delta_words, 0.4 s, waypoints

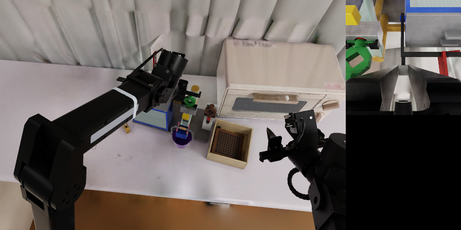R 264 571 273, -18 50 85, -98 0 -21, 48. L 7 633 444, 19 78 59, -95 0 30, 16. Camera 822, 0 87 48, 100 0 0

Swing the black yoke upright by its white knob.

R right 0 open 1 L left 12 up 10 near 38 tipaway 10 tipright 3 close 16
